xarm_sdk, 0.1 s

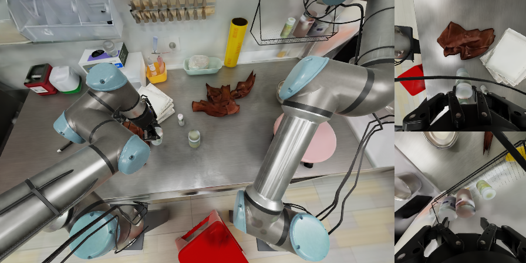R 920 -539 332, 46 -28 -84, 48 87 -2, 87. L 346 176 168, 0 -17 -99, 100 9 -1, 43. Camera 77 10 746, 43 1 -90, 1 -100 0
right.set_servo_cartesian([920.4, -539.5, 331.9, -178.7, 32.6, 151.7])
right.set_gripper_position(848)
left.set_servo_cartesian([346.0, 176.3, 168.4, -179.3, 9.7, 95.0])
left.set_gripper_position(422)

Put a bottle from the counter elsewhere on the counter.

right.set_servo_cartesian([920.3, -539.5, 332.0, -178.8, 32.7, 151.7])
right.set_gripper_position(850)
left.set_servo_cartesian([334.9, 145.3, 168.7, -179.5, 8.2, 89.9])
left.set_gripper_position(31)
